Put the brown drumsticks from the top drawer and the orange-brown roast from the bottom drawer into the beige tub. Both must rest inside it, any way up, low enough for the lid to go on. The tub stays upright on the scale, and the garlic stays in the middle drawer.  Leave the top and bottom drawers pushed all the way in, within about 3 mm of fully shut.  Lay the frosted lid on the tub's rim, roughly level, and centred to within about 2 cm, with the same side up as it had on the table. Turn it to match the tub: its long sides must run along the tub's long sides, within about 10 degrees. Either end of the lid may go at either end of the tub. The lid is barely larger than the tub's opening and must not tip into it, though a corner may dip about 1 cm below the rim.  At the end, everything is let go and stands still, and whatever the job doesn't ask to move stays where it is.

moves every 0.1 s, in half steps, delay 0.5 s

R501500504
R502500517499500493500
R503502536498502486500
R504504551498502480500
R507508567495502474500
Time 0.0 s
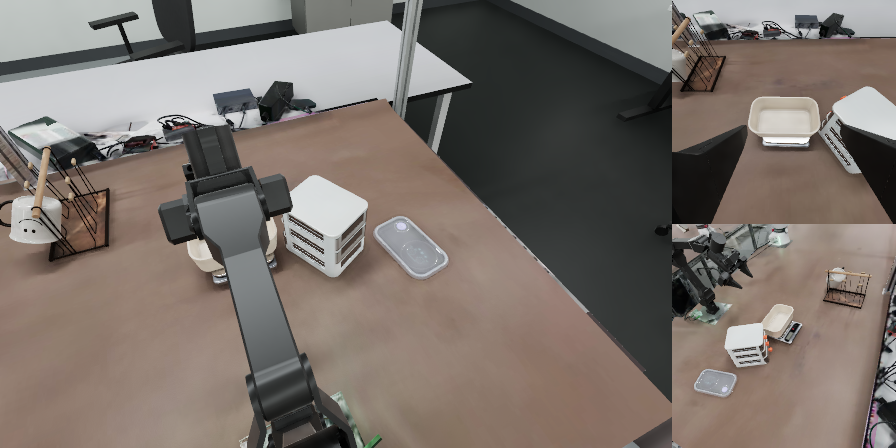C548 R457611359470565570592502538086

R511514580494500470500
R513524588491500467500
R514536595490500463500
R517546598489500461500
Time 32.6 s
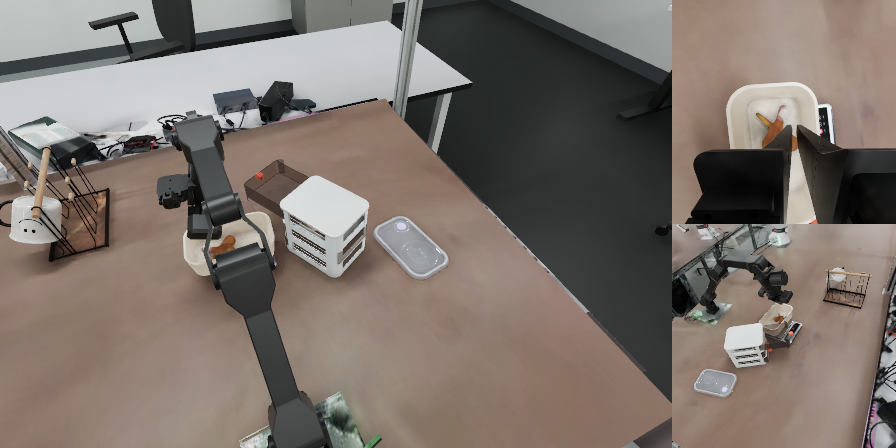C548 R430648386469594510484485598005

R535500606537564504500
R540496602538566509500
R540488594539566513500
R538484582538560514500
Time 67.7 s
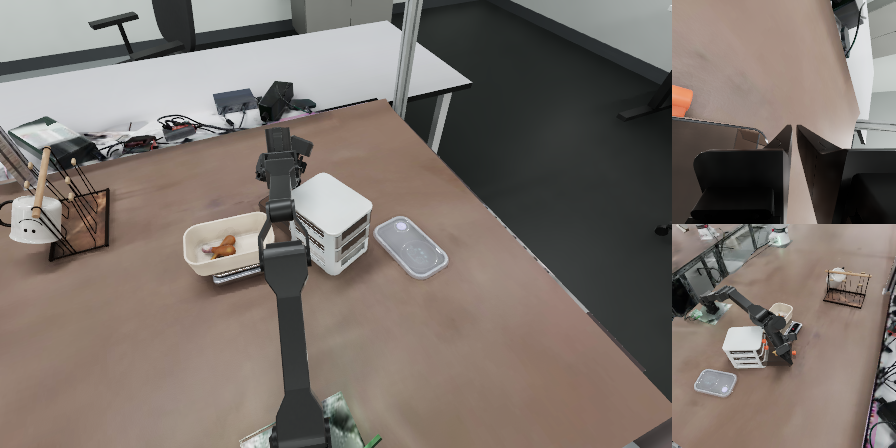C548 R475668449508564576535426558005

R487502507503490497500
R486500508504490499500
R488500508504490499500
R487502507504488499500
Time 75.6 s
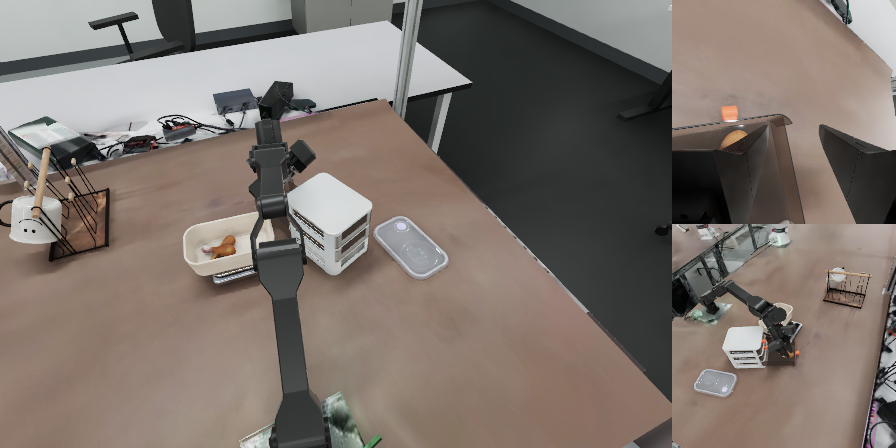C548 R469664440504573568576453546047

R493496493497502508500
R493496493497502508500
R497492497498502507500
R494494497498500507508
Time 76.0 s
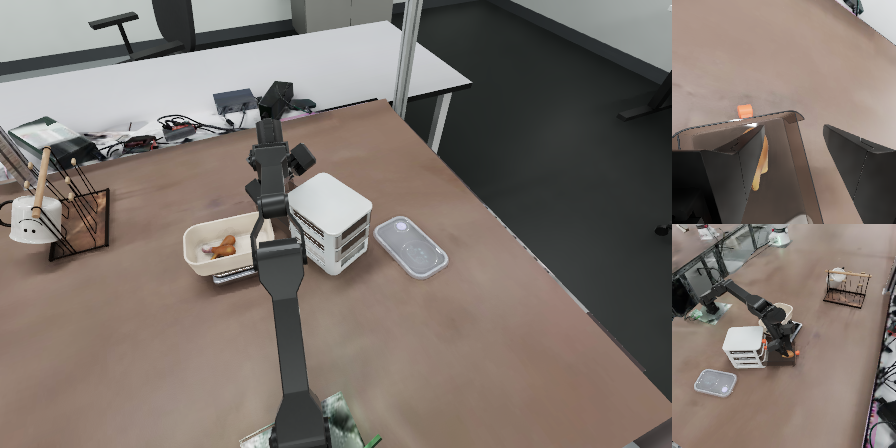C548 R468665437499577564580463547052

R496492496498500507508
R495492494498502507500
R495494494497502506500
R495494494495502507500
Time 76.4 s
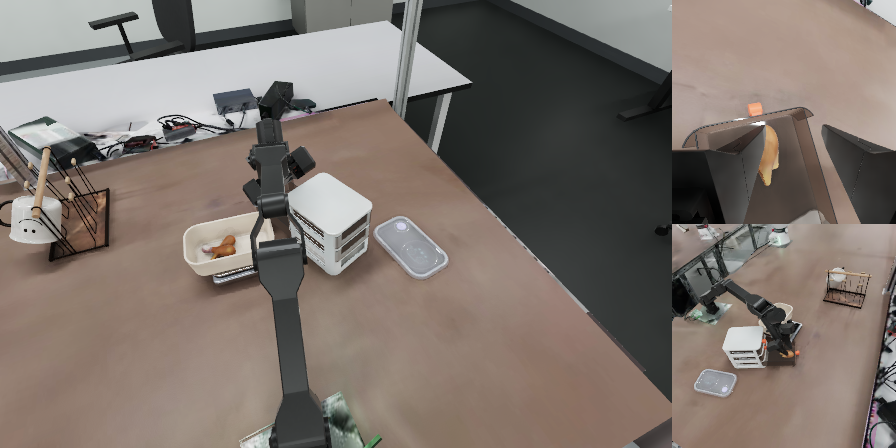C548 R467666436496579562583468546052

R495492494497502508500
R495492494497502508500
R495494494497500508500
R496494496498500507500
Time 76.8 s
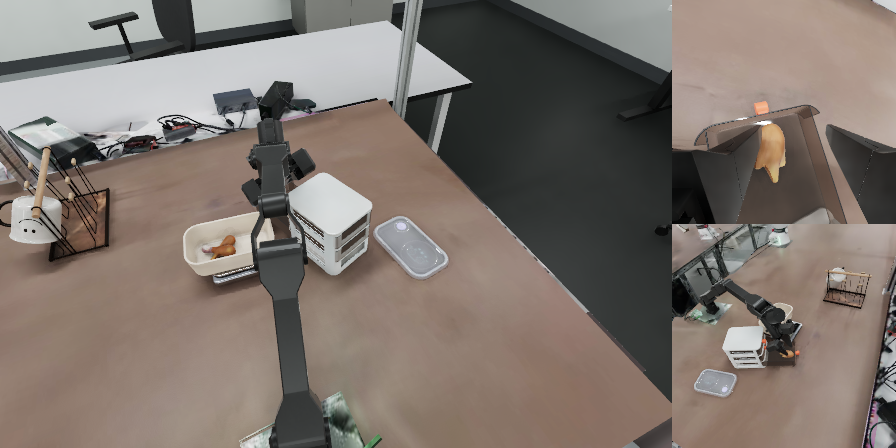C548 R466666434493581559585473546059

R497492500
R500492500
R500488503
R501492501
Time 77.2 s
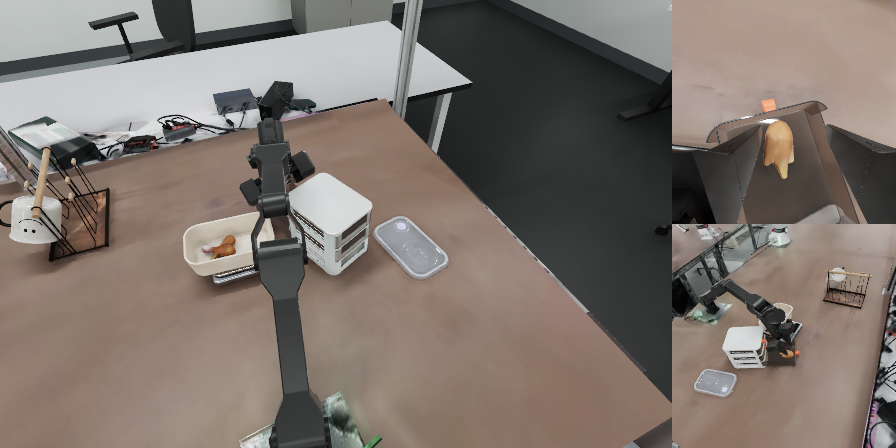C548 R465667433490582556586479546059

R500490503
R499494501
R501496501
hold
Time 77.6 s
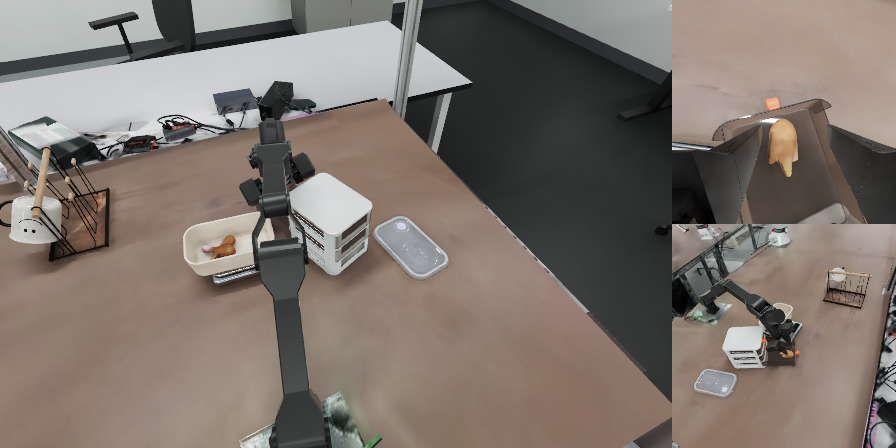C548 R464667432489582555587481546059

hold
hold
hold
R499508499499502499495
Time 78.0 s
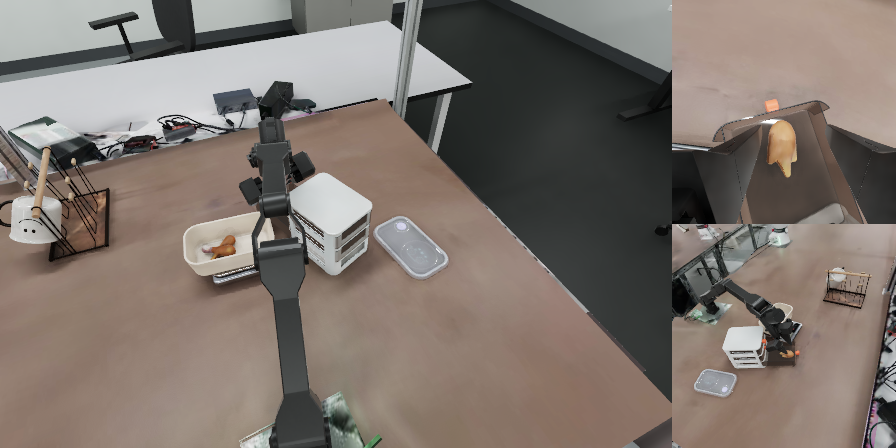C548 R464666433488582556587481546059

R499520499496504498495
R500520500
R500520500497504500500
R499514501
R499514501499504501500
R500516500
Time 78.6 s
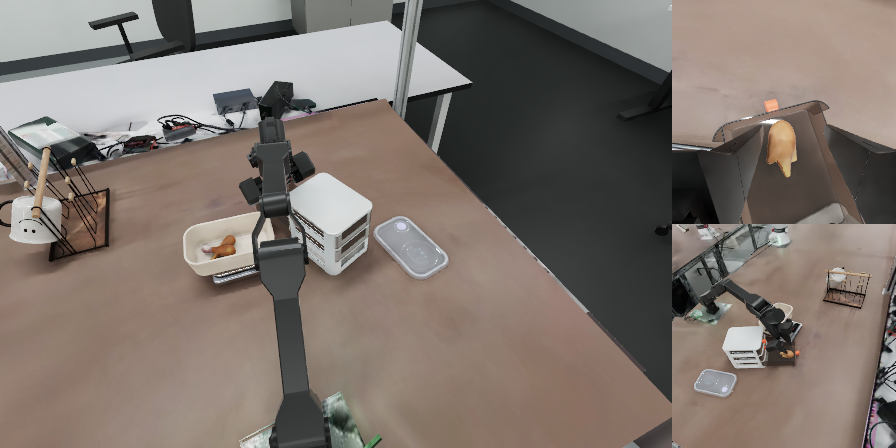C548 R464667433489582556587481545051

R501514501499502501500
R501512501
R499508501499502501495
R499508501499502501495
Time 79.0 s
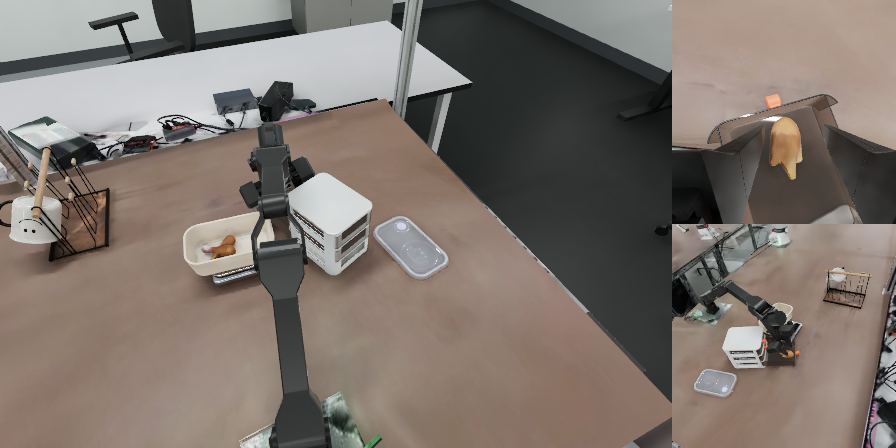C548 R464671433490583554588482544054

R500510503
R500508503499500501500
R501508501
R499506501500500503500
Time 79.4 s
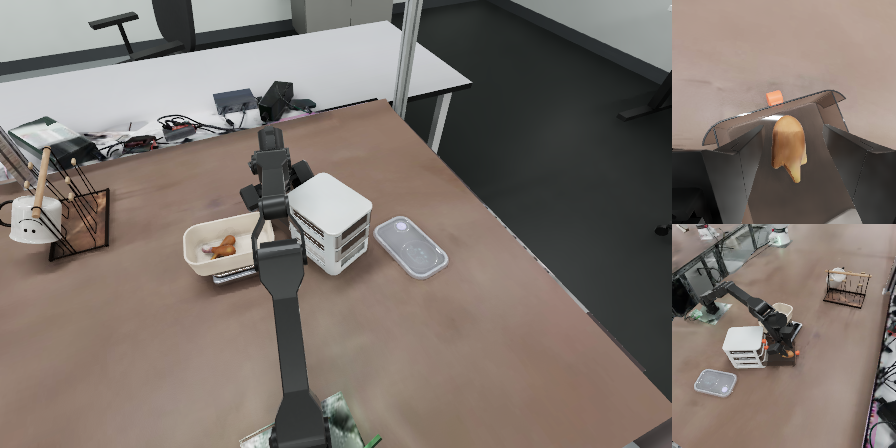C548 R464673433491584554589482543051

R499506501
R499508501498498504500
R500506503
R501508501
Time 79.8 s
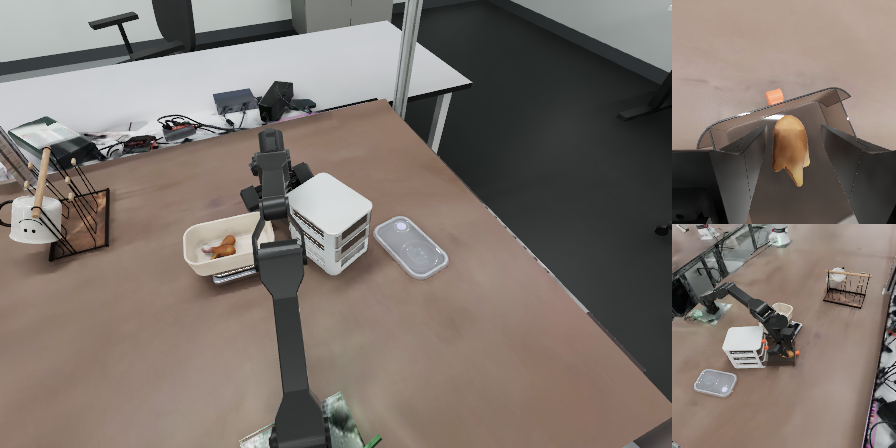C548 R464675433491584553589483543049

R501506501500500503500
R499508501
R499504501
hold
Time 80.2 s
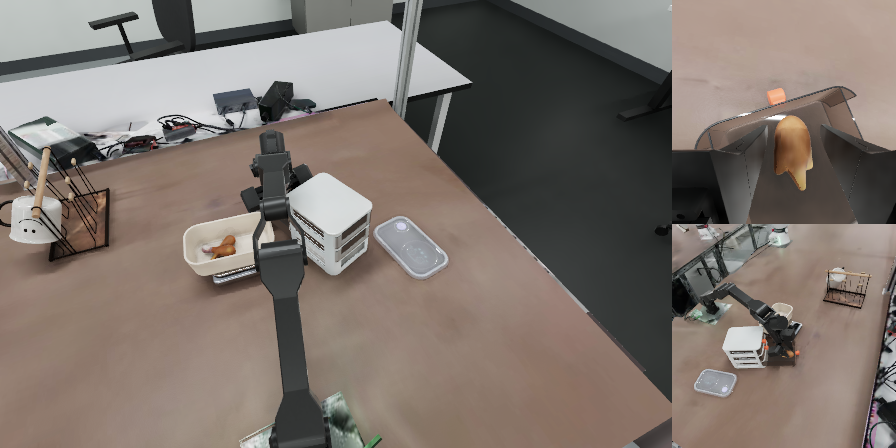C548 R464677433488584552589486543049

hold
hold
hold
R501500501500500500495
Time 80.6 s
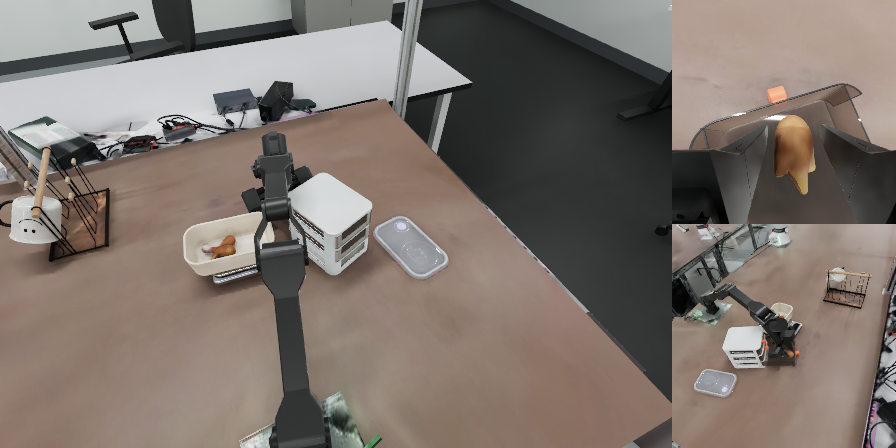C548 R464678433487584552589487543049

R501502499500500500495
R500500500500500500495
hold
hold
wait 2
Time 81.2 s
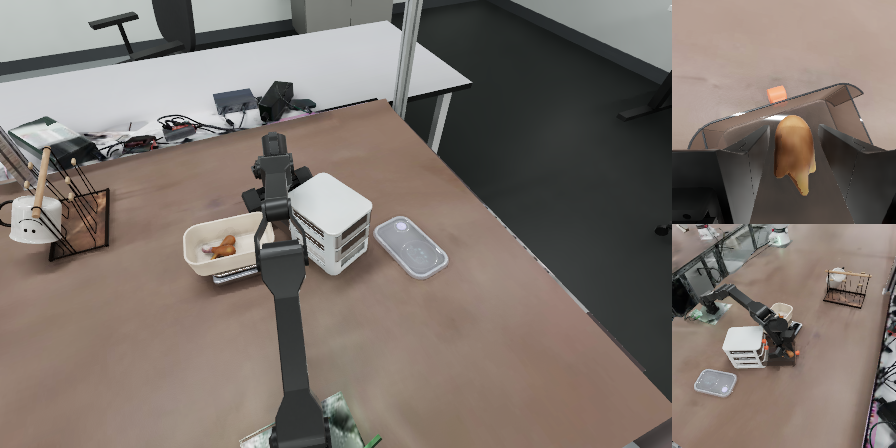C548 R464678433487584552589487543042

hold
hold
R500502500500500500495
R500500500500500500495
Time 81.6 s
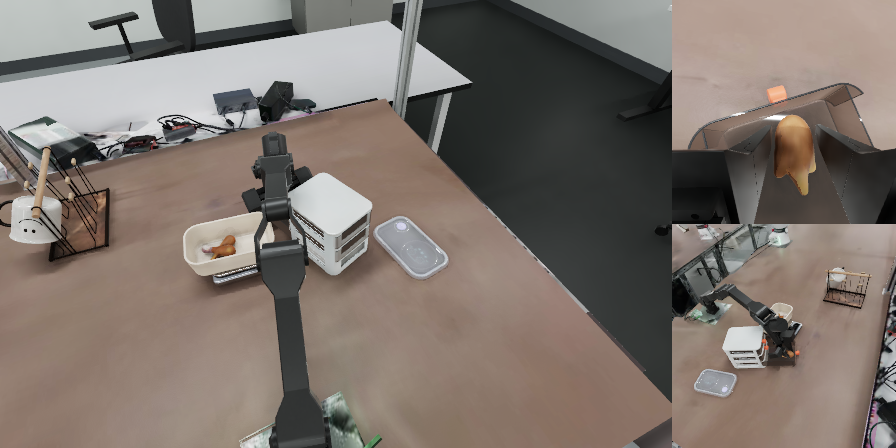C548 R464678433487584552589487543040

R500500500500500500490
R499498501500500500490
R499500501500500500490
R499498501500500500490
R501500499500500500495
R500498500500500500495
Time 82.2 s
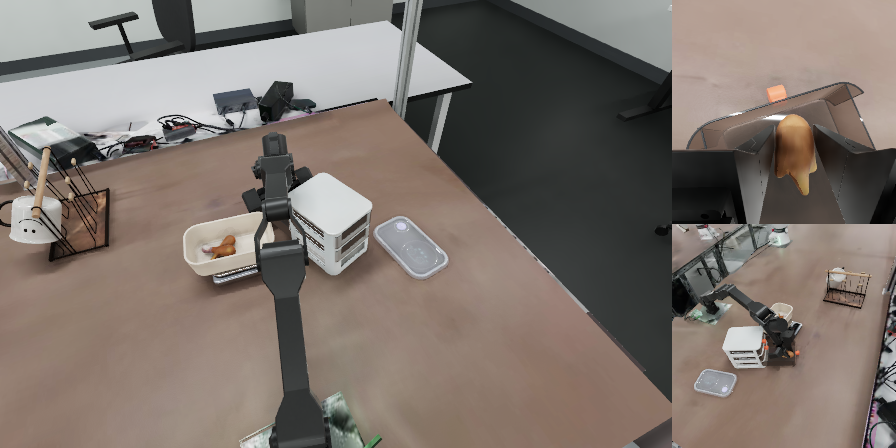C548 R464678433487584552589487543034

R501490499502502496495
R506476500505504490505
R507476496503504489500
R506476497503504492500
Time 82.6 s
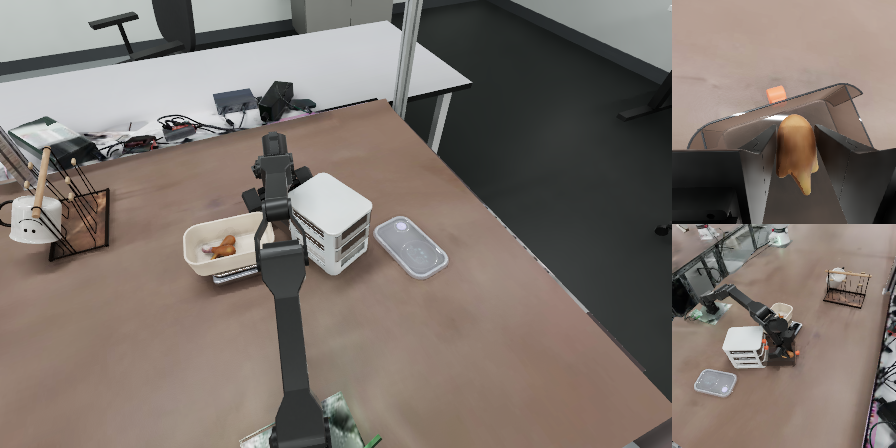C548 R464678433487584552589487543031

R504482496500502494500
R503484494502502496500
R502478493
R500474492503504500500
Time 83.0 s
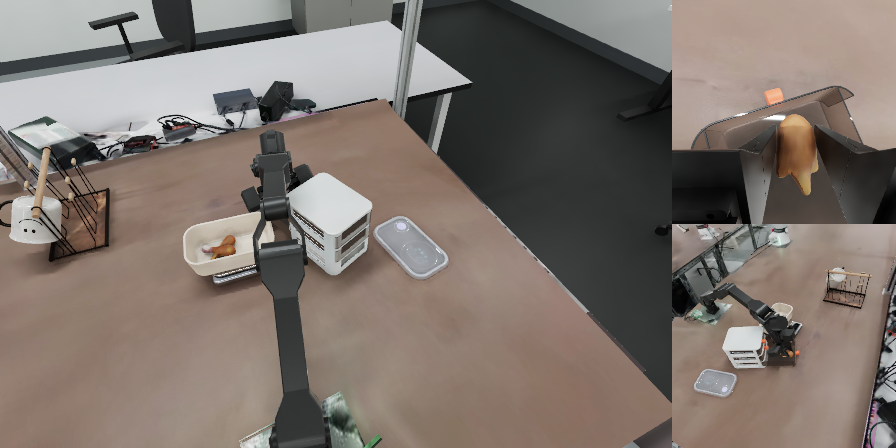C548 R465675433492584554589482541031

R500472492
R500470492
R500472492501502501500
R500470492
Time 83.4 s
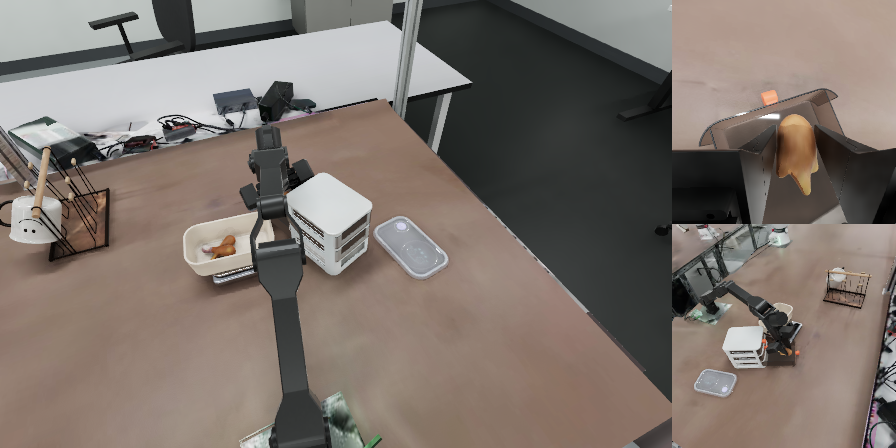C548 R465671432495583555589479540031

R502482493503502500500
R500480494
R500478492500504500500
R500470492
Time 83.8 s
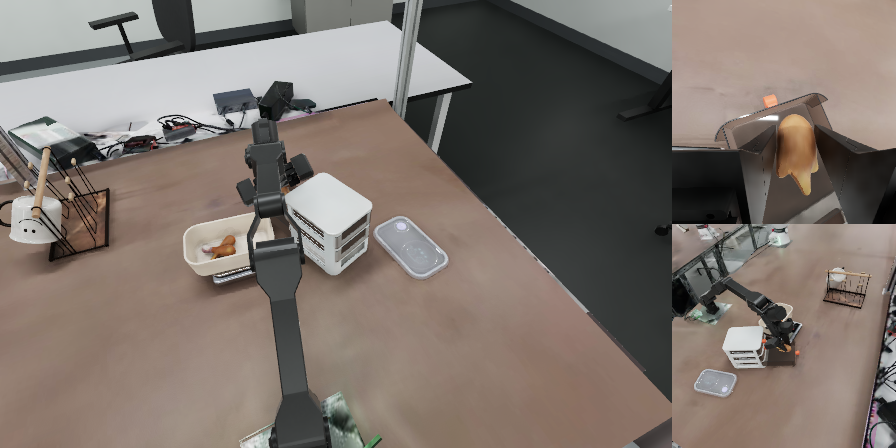C548 R465664431496582557590478538031

R499470490503504500500
R500472492
R500474492503502500500
R500480494
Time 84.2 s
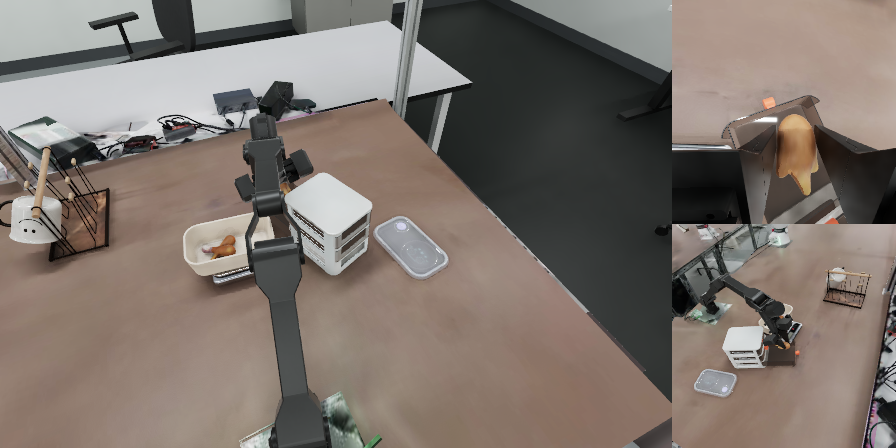C548 R465659429497582557591478536031

R500492497
hold
hold
hold
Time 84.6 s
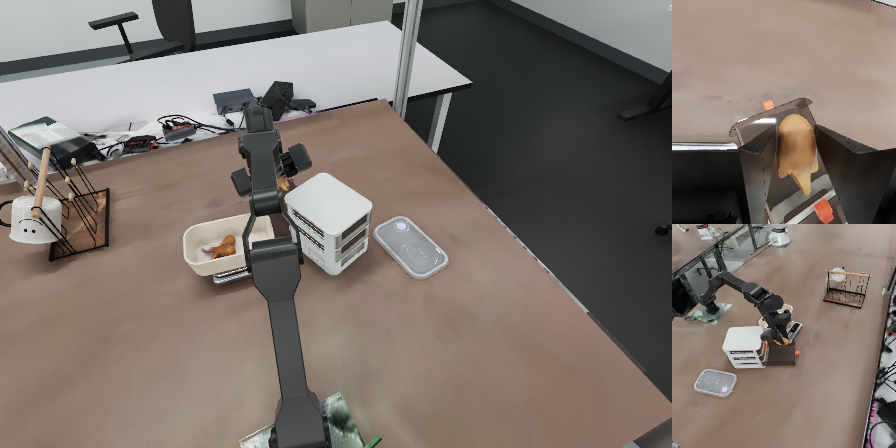C548 R464654428498581559591477534031

hold
R487500480494502500500
R456502429485504498500
R430506368472504493500
R425504330465502489500
R445504336468502486500
R472502384481504488500
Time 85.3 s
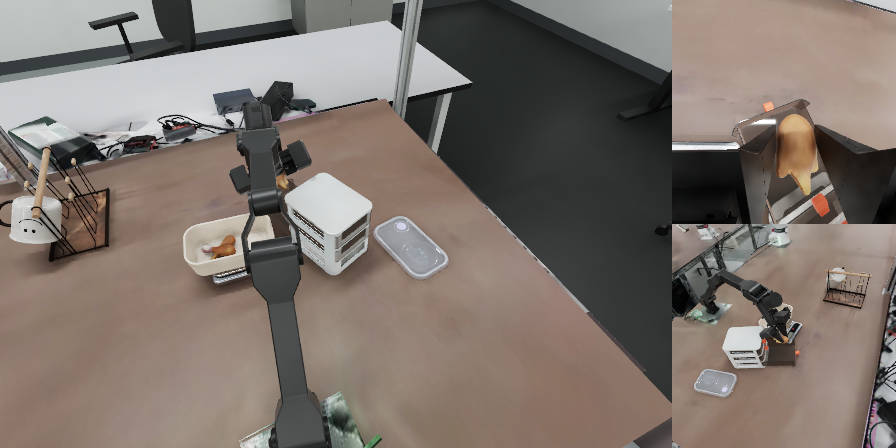C548 R463653425499582557591478534031

R492502450492502494500
R500502489
hold
hold
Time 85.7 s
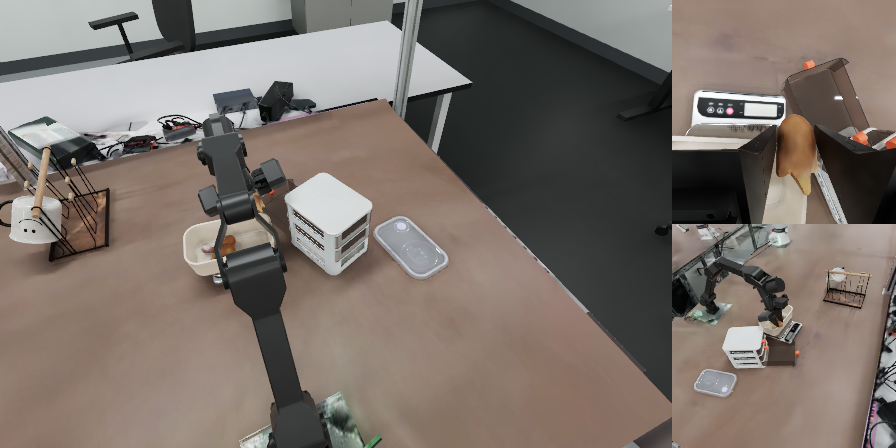C548 R450652395506591540590478537031

hold
hold
R501512499
R504524502
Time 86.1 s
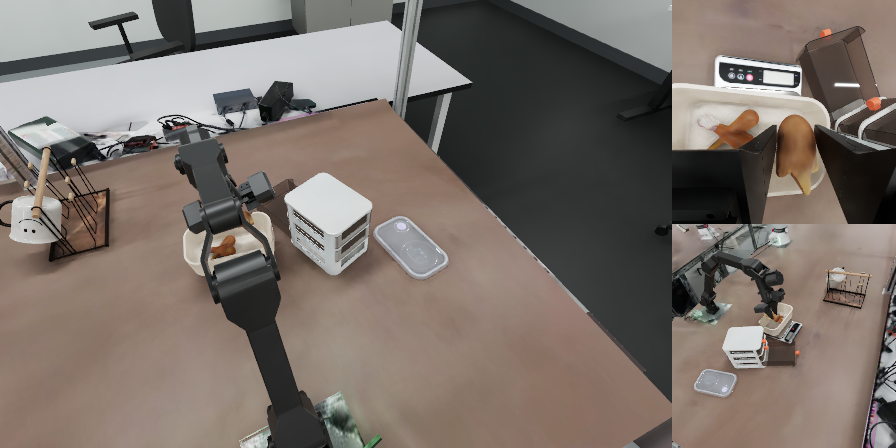C548 R450652392508592538590477536031

R506530500
R504530502
R503528500
R503520500
R504520499
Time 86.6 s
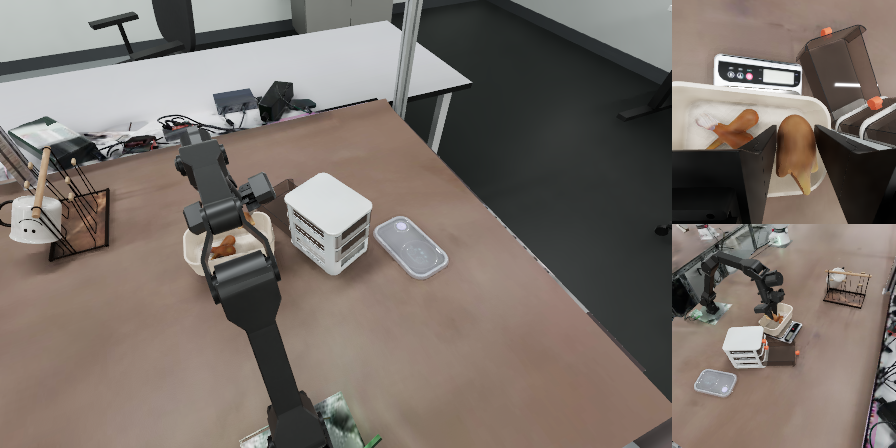C548 R450654391508592538590477536031

R503516500
R503518500
R503516500
R504518499
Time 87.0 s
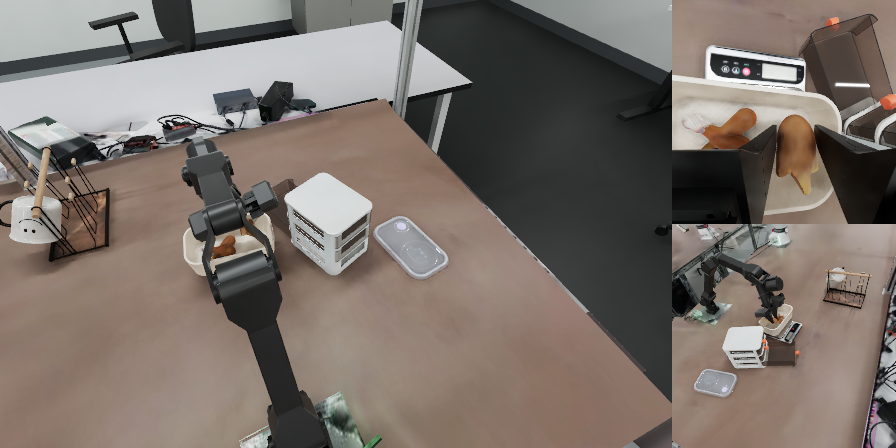C548 R451660391508592538590477536031

R503514500
R500514500
R500512500
R503510500
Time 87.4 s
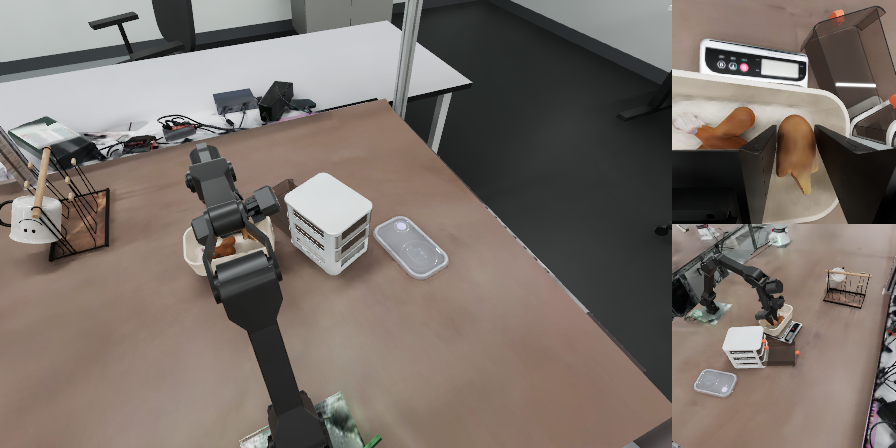C548 R451663391508592538590477536031

R503510500
R503510500
R500510500
R500508500
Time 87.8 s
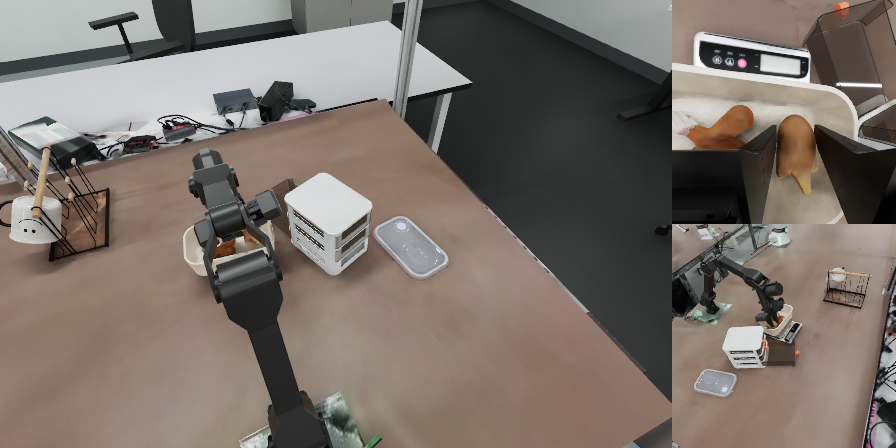C548 R452665391508592538590477536031

R501510499
R501510499
R500508500
R500508500
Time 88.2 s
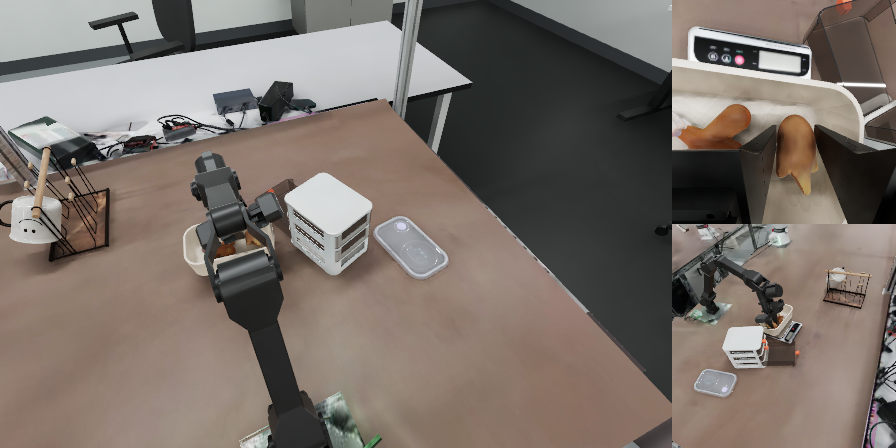C548 R452667391508592538590477536031

R500510500
R500510500
R501508499
R503504500
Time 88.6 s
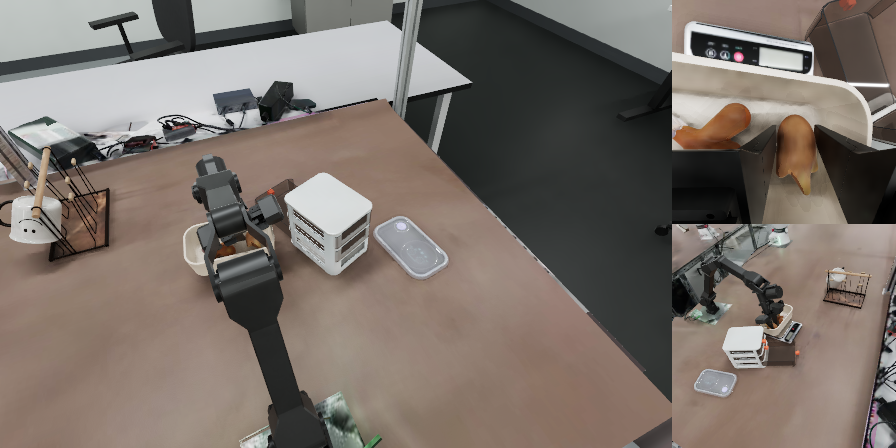C548 R452668391508592538590477536031

hold
hold
hold
hold
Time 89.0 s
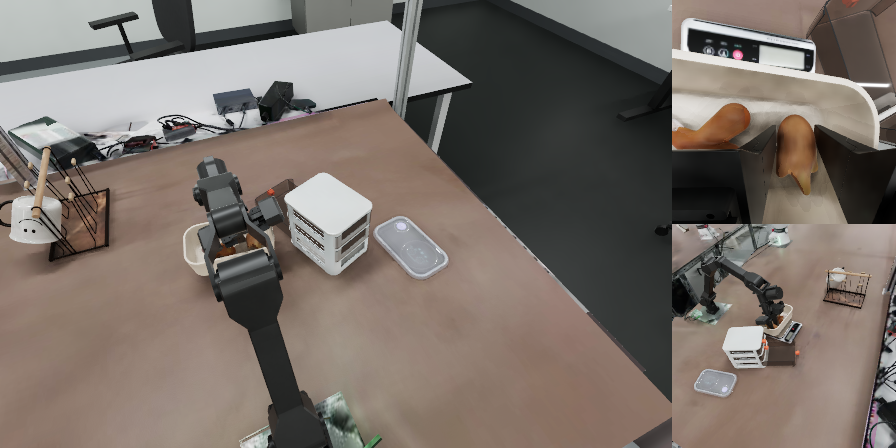C548 R452670391508592538590477536031

R499500499500500500515
R499500499500500500515
R500502500500500500510
hold
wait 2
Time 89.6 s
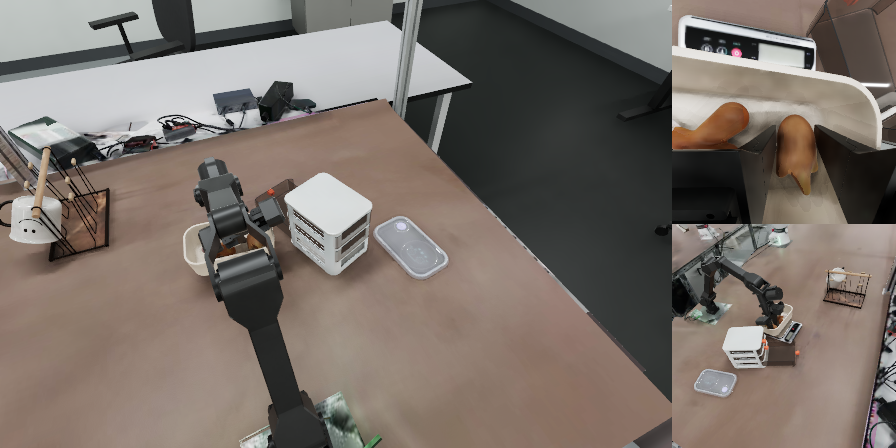C548 R452670391508592538590477536036

hold
R499488499
R497476500
R497468500
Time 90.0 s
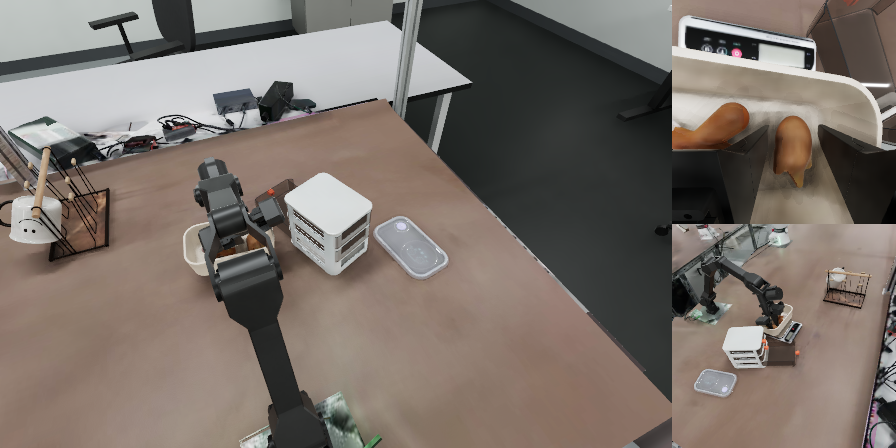C548 R452670391508592538590477536045

R497472500
R497476500
R497480500
R497480500501498499500
R497480500501496499500
R496474498501492499505
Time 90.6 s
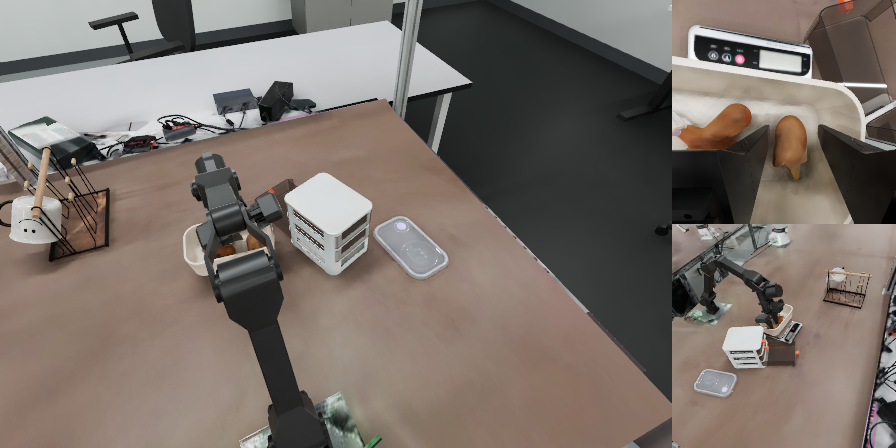C548 R452665391508592538590477537045

R494470500501492499505
R494470500500492497500
R494470500500492497500
R496470498500492497500
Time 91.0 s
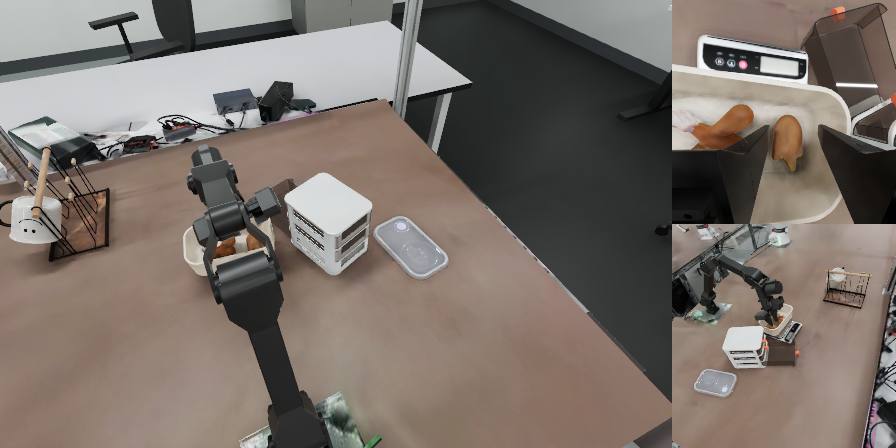C548 R451661391508592539589476538046

R496472498501492499500
R496470498501492499500
R497476500501492499500
R499488501
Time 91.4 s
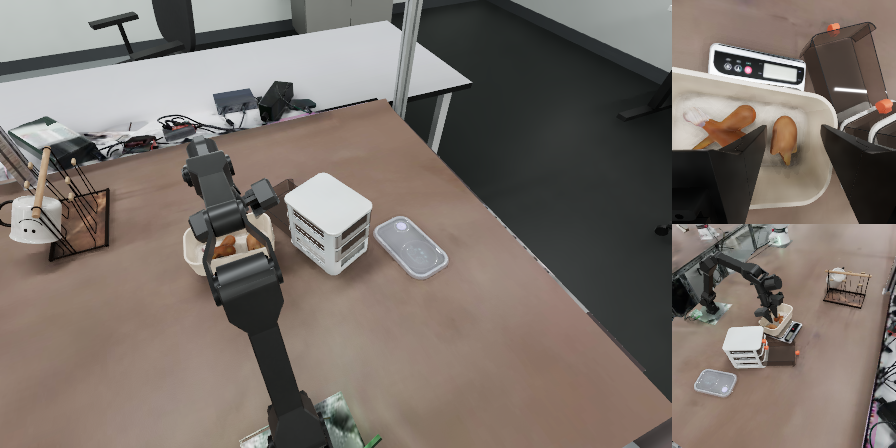C548 R450655391507592539587475543050

hold
hold
hold
R498500504
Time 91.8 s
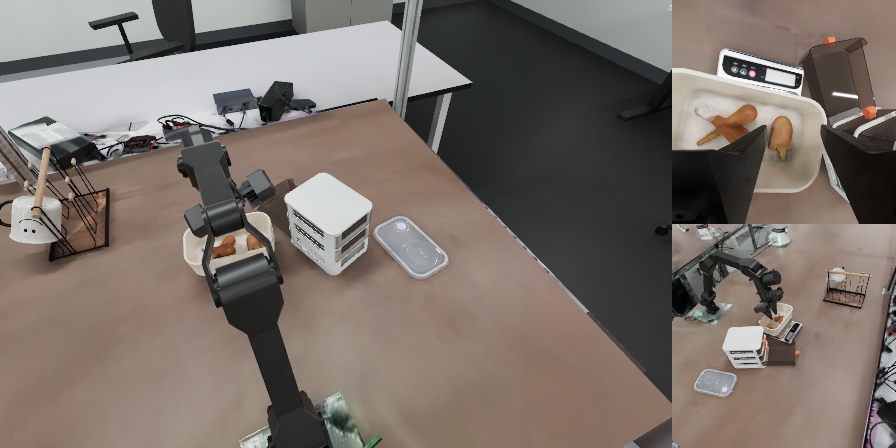C548 R450650391506591540584474547050

R492502518504494499500
R486502538510488499500
R481504559517480498500
R477502575521474497500
R475504588527470494500
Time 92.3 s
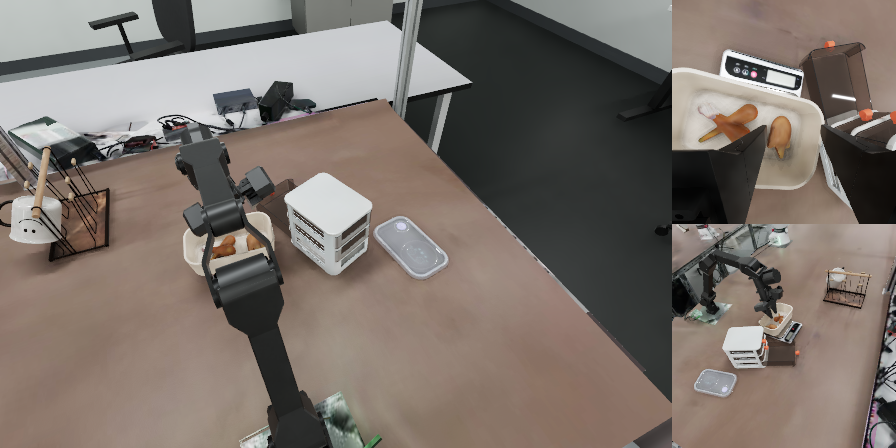C548 R450650391506591540584474548050

R470500598532468490500
R472498602535468487500
R476494607537466485500
R476492607543466482500
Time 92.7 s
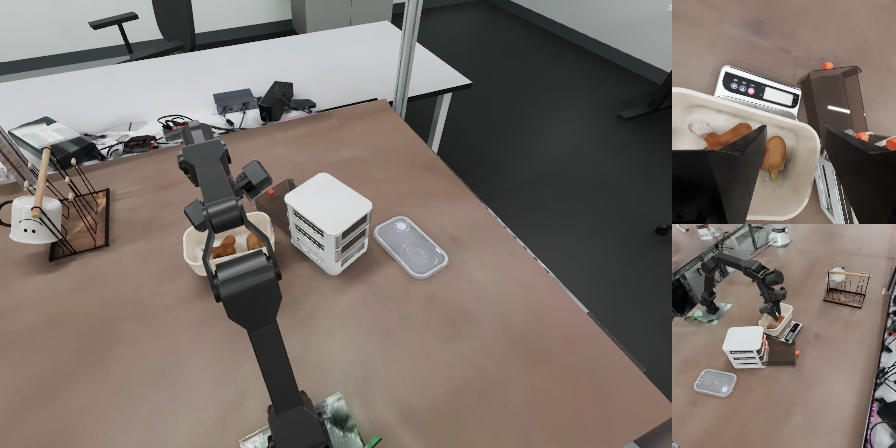C548 R446651402501587550577468555050

R481488604545468478500
R485486596546472474500
R489484589545474472500
R494482579545478472500
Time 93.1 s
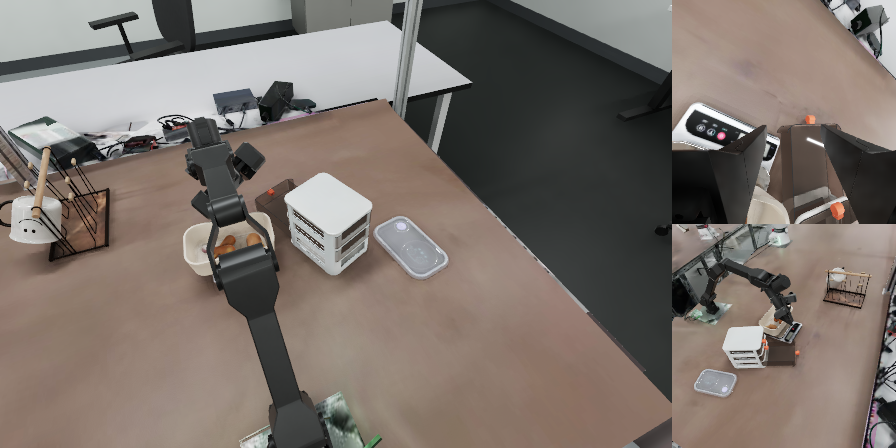C548 R441652422493573567560449561050

R499482569544482471500
R500482557542486472500
R501484545538490473500
R504486534532494476500
